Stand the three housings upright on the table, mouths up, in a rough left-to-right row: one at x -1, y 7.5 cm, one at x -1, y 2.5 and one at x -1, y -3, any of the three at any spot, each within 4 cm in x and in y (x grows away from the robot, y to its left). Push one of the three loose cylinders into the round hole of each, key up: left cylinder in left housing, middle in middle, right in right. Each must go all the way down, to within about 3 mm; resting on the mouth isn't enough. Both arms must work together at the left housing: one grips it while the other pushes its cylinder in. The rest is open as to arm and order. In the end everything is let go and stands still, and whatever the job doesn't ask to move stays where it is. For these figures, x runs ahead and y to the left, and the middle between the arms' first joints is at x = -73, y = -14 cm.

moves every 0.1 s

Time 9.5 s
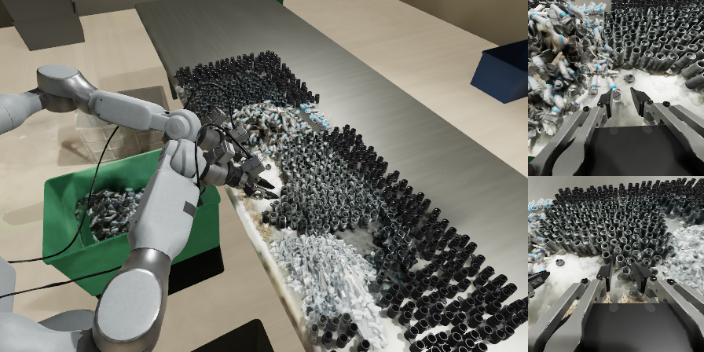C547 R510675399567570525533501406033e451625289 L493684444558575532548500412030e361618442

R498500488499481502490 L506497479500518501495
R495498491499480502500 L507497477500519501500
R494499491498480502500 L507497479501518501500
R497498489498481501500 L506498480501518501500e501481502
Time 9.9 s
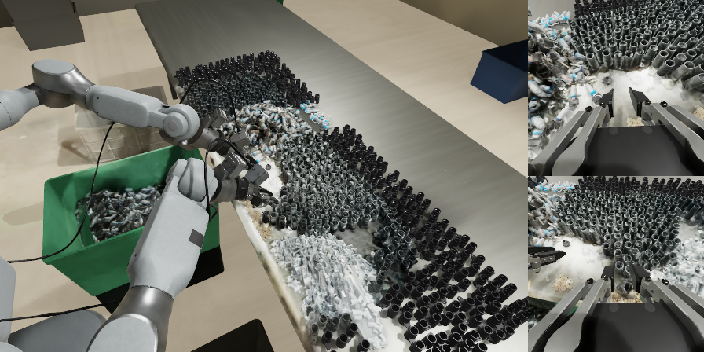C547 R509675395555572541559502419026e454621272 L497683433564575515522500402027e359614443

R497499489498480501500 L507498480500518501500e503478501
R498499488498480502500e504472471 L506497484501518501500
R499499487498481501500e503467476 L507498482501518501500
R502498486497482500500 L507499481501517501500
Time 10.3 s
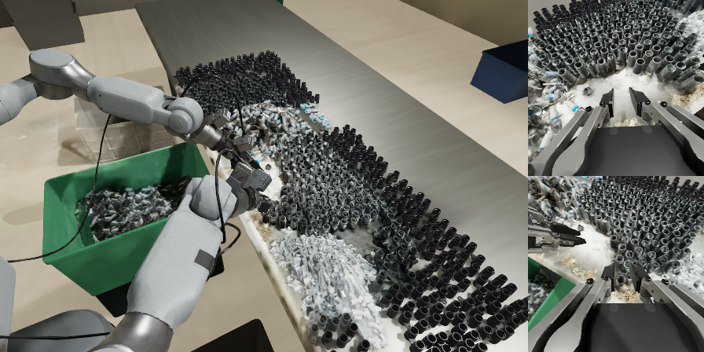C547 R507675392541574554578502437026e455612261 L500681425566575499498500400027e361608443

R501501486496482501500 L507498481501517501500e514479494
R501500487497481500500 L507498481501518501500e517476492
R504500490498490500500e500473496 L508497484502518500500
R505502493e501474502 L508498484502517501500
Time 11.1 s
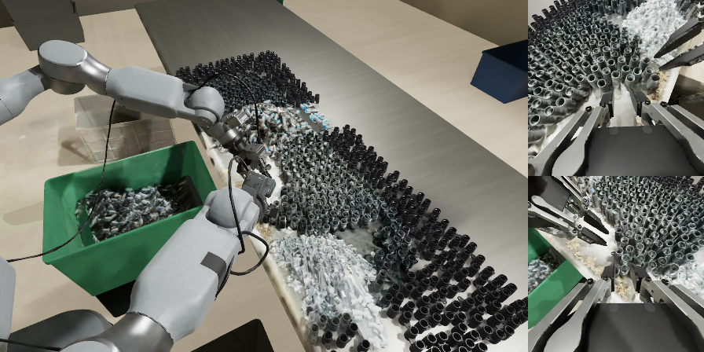C547 R507675388527577559590502457026e455599257 L506679406556576466448500415027e376599435

R501500499 L504499490501511500500e517493487
L506499490502510501500
L504500497501505500500
Re499479507 L504500498500504500500
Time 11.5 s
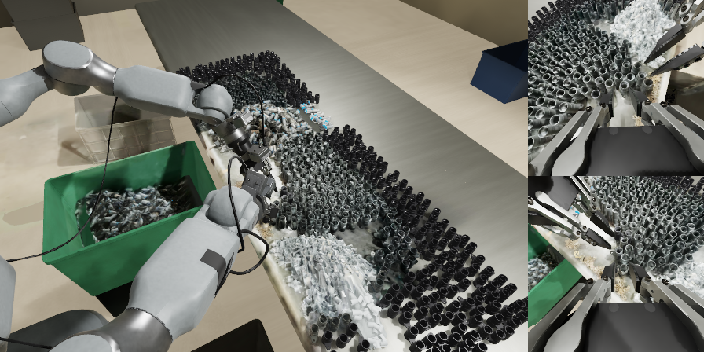C547 R506676388526577558590501457026e455596258 L508678402551576460438501422027e381597431

Re499476508 L502501496500505500500
R502499498 L503502494501506500500
L502503494501506501500
L502502495501505501500
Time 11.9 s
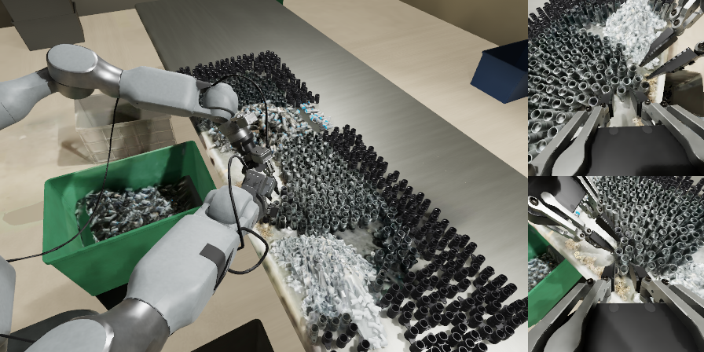C547 R507675388527577558590501457026e455592260 L508678400548577457432501427027e385598428

Re498483507 L502502495500505500500
Re498481508 L501502498
R502499499 L500504501
L500503501
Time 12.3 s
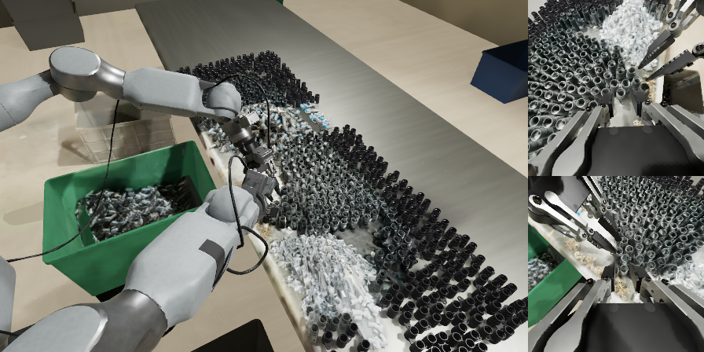C547 R507675388527577558590501457026e455588261 L509678399546576455429501430027e387598426

L499503500
L499503500
L499502500
hold
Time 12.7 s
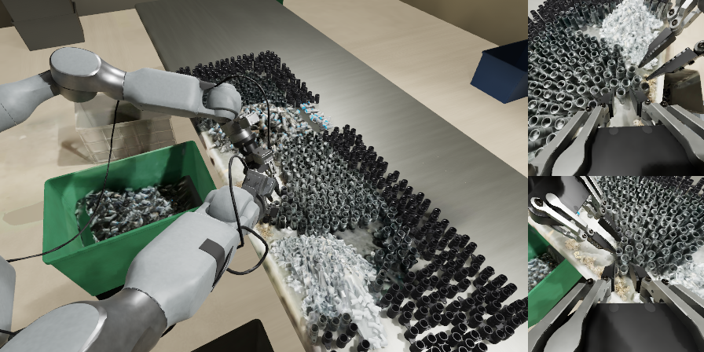C547 R507675388527577558590501457026e455587261 L509678399546577455429501430027e387599426

hold
hold
hold
L501508498
L503515497
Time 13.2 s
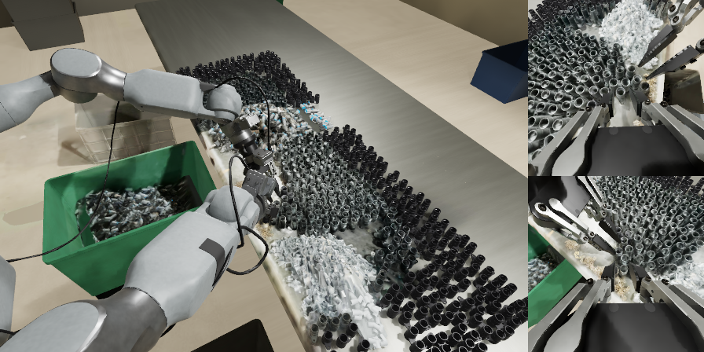C547 R507675388527577558590501457026e455587261 L509679398546577454429501430027e387599426

L503512498
L503510501
L501514500
L499514500
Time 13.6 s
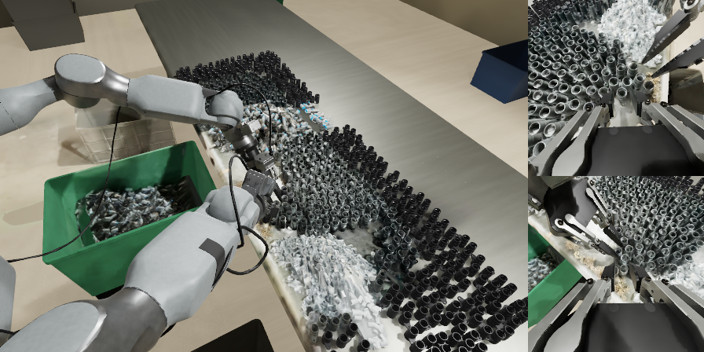C547 R507675388527577558590501457026e455587261 L510684397545576454428501430026e389602424

L499508500
L503499502
L503498502501499499474
L503498502501499499474
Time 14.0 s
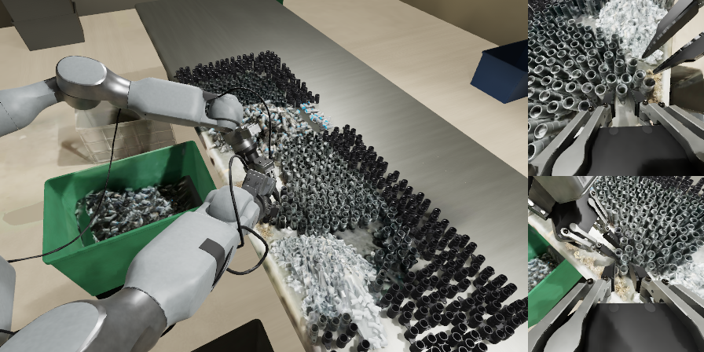C547 R507675388527577558590501457026e455587261 L510686397545577455429501430022e389603424

L501498501500500500480
L501498502500500500480
L501499501500500500480
hold
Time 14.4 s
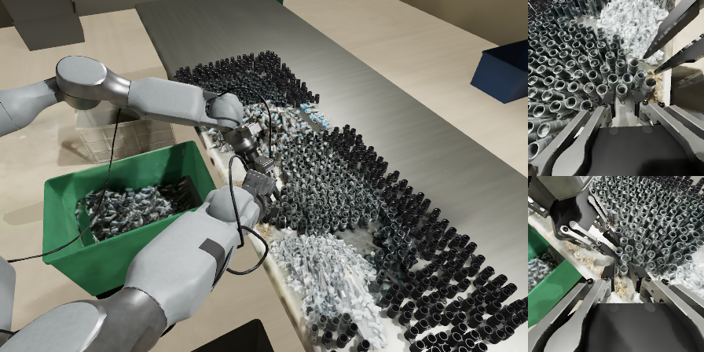C547 R507675388527577558590501457026e455587261 L510685398545577455429501430022e389603424

hold
L498491503
L495484507
L497487506
L498496502
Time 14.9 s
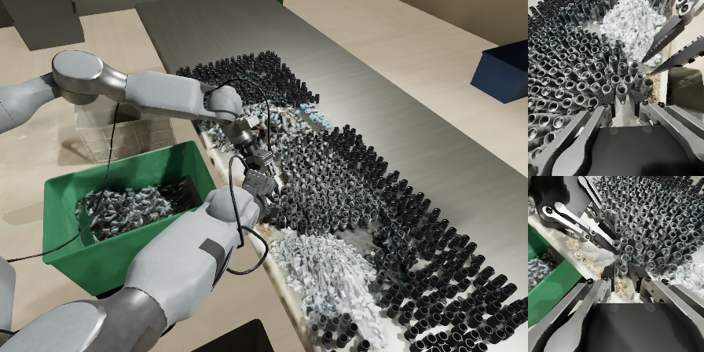C547 R507675388527577558590501457026e455587261 L509681400546577455429501430022e387600425

L498501498
L499501499
L499501500
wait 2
L496501509500492500490
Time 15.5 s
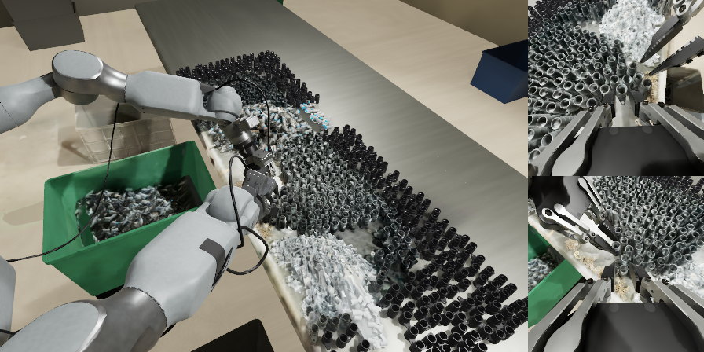C547 R507675388527577558590501457026e455587262 L509681400546577456430501428022e386600426

L493501518500484500490
L489498519500482500490
Re499491504 L490496515500482500490
R505502508500497500500e499492514 L490496514499482499490
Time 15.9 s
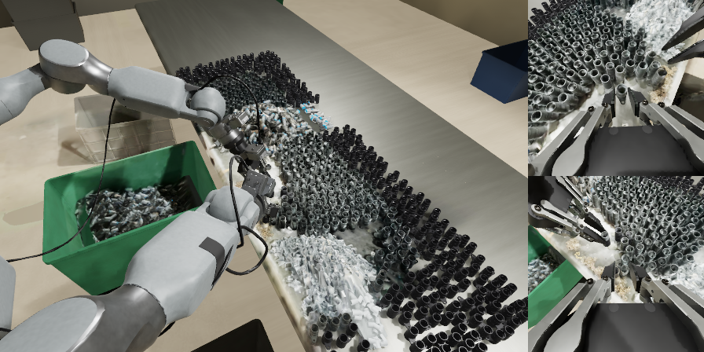C547 R506675389526577559591502458026e454586264 L506682411557577471453501412022e375598435

R511504514499494499500 L490497516499482499490
R519506521500493499500 L491503513499485500490
R522508525500492500500 L492508508499488500490
R518506516500495500500 L495507503500493500490e496496502
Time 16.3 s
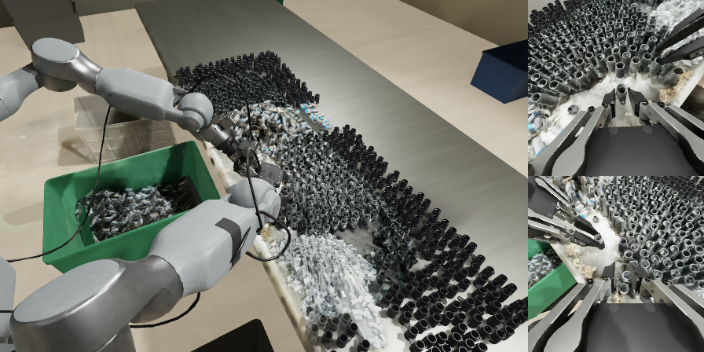C547 R511677398518577561595502469026e455588275 L502683417562577483473501404022e368600440

R518503511500497499500 L497508499e502493498
R515504513500495499500 L501508500
R510503510 L501506501
R508502501 L501502501
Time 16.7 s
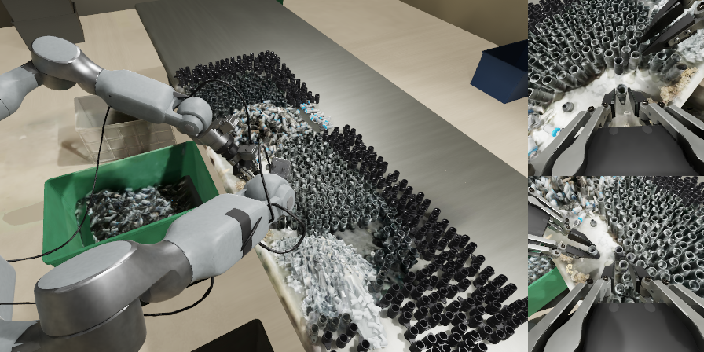C547 R515678402516577562597501474026e454591282 L502685416562577484473501404022e369598439

R503501499 L501500501500500500514
L501500501500500500512
L501500501500500500509
hold
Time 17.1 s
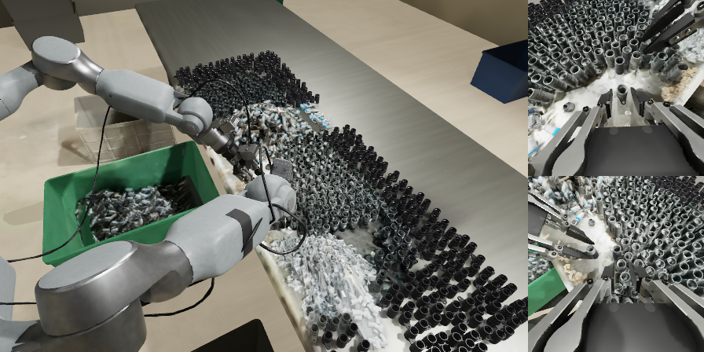C547 R516679402516577562596501474026e454591282 L502685417562577484473501404032e369598439

hold
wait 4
L492493503500499500500
L485486507500498500500
L488487513500490499500
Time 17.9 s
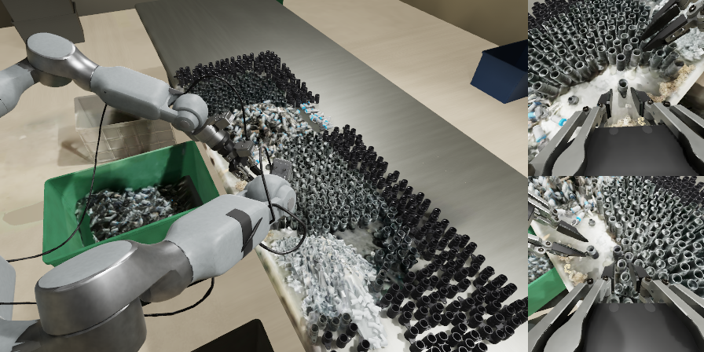C547 R516679402516577562596501474026e454591282 L499683420562577487478501403032e366597441

L494493514500483499500e489494505
L494500510499482499500e495496502
L495501512500482499500
L495502515501481500500
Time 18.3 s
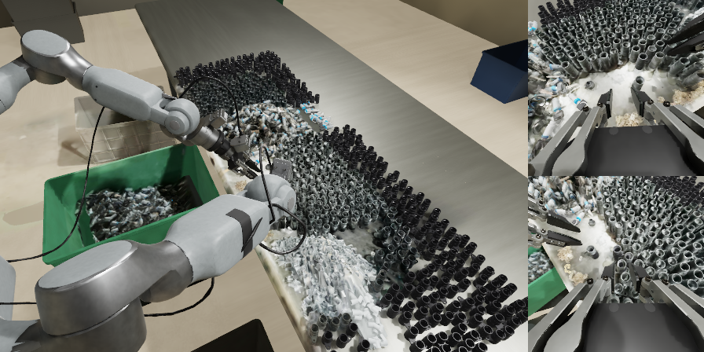C547 R516679402516577562596501474026e454591282 L497682427564576504505501400032e363596442

Re499495502 L496501513500482500500
Re499495503 L496501512500482499500
L496501513500481499500
L495503511500481500500
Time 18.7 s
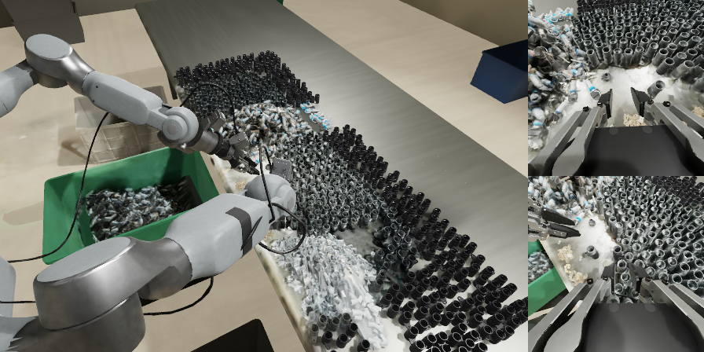C547 R516679402516577562597501474026e454590283 L495683433562576521530501405032e364598442

L496502513500482499500
L496502513500482499500
L496502515500481500500
L499501508500489500500
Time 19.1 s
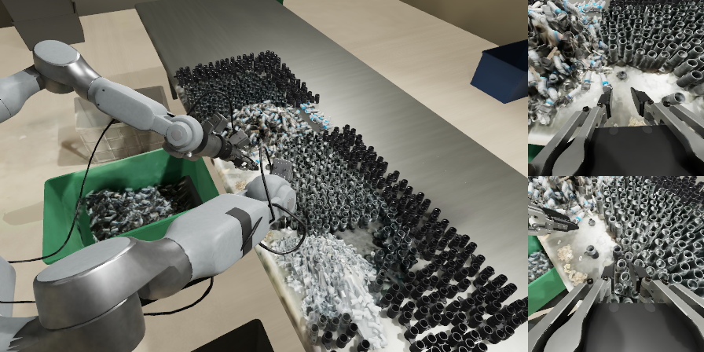C547 R516679402516577562596501474026e454590283 L493683439554575537556501417032e369601439

L499500508500490500500
L496501512500487500500
L498501510500488499500e508511495
L498501506500493500500e504509498
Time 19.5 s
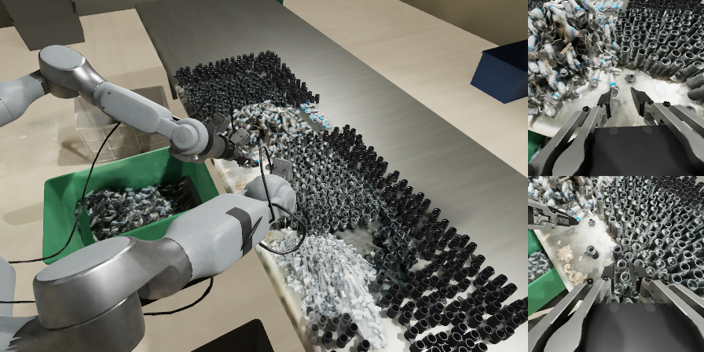C547 R516679402516577562596501474026e454590283 L492684443549575545567501426032e373603437

L498502505500494500500
L498500507500492500500
L497501508500491500500
L497501508500491500500
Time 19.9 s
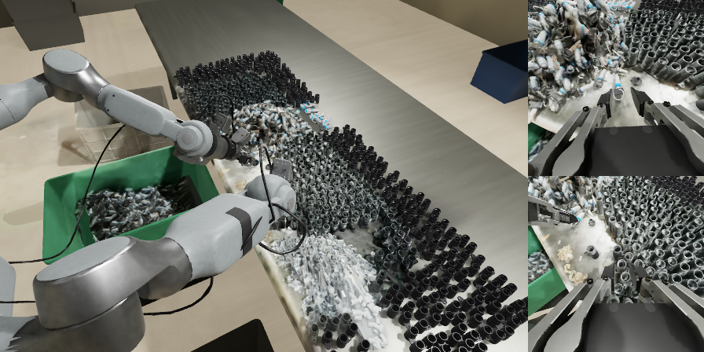C547 R516679402516577562596501474026e454590283 L492684446544575550575501434032e375605436

L497502506500492500500
L499501503500496500500
hold
hold
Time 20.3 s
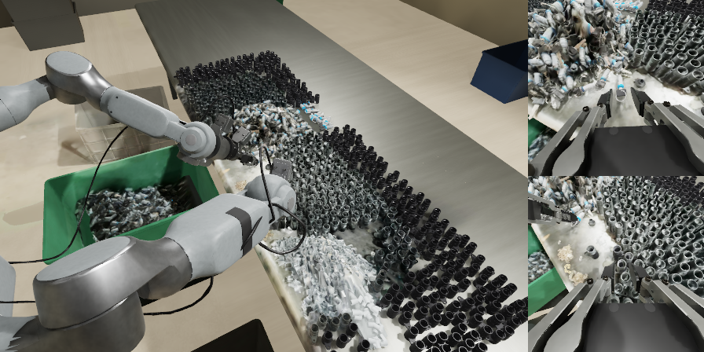C547 R516679402516577562596501474026e454590283 L492684447541574553578501437032e377606434

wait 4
L501506502
L503513503
L503514502
L502511502
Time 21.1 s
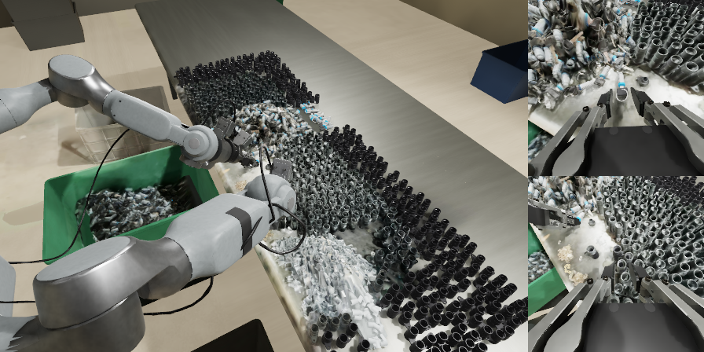C547 R516679402516577562596501474026e454590283 L492688448540575553578501438032e377608434

L503508502
L503508501
L502506500
L501503499
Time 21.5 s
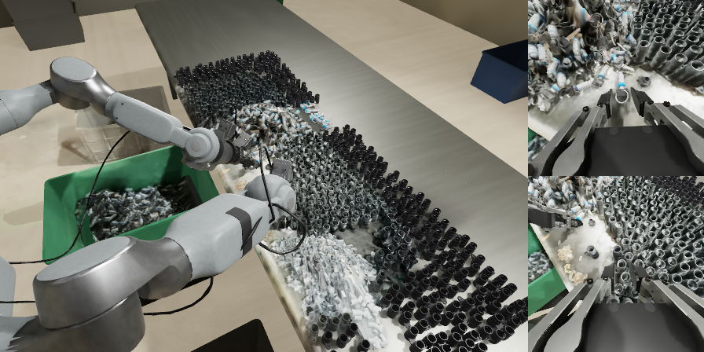C547 R516679402516577562596501474026e454590283 L493690448541574553578501438032e378609433

L500503499500501500468
L500503499500501500468
L499503499500501500480
L499503499500501500481
